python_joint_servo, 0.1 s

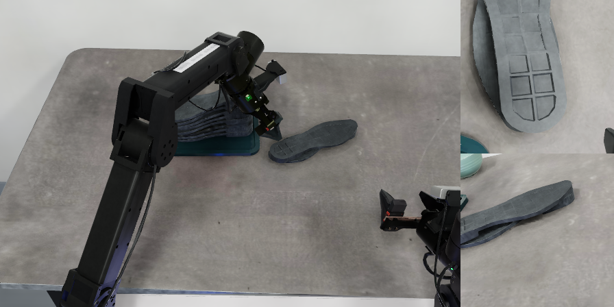R joints 5 0 0 -12 -12 15, 235 -255 116, 93 26 -26, 19 -94 -29, 88. L joints -29 135 126 -62 24 34, 436 -11 103, 6 -49 -87, -92 -36 15, 74. Camera -318 63 822, 68 1 -73, 2 -100 0
right.servo_j([0.090, 0.000, 0.001, -0.204, -0.209, 0.264])
right.gripper.move(0.088)
left.servo_j([-0.503, 2.359, 2.205, -1.073, 0.424, 0.587])
left.gripper.move(0.074)

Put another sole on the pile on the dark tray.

left.servo_j([-0.510, 2.411, 2.287, -1.099, 0.443, 0.604])
left.gripper.move(0.073)
